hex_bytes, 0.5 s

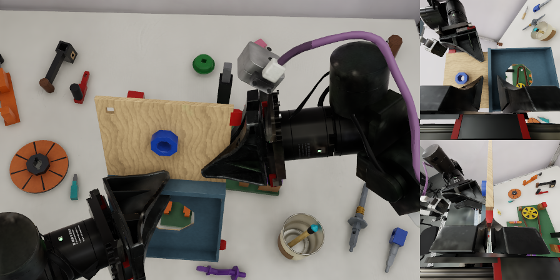R 22 488 208, -97 24 -2, 7 34 94, 6. L -37 511 180, 89 16 42, -1 94 -34, 36. Camera 863, 4 90 44, 100 -4 0

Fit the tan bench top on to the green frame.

800800800800800800FFF8087F27F77F8801806FFF
